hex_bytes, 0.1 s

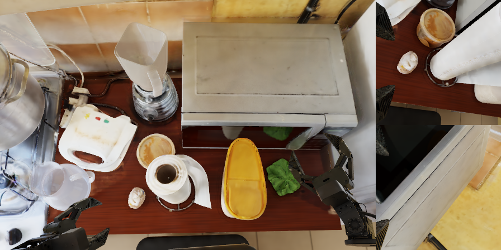R 320 804 239, -25 32 92, 75 -53 39, 89. L -228 880 41, 48 79 38, 29 27 -92, 67. Camera 1084, 0 94 33, 100 0 0

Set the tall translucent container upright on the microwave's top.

7EB7897FF7E881272C2078918799017B8837941736
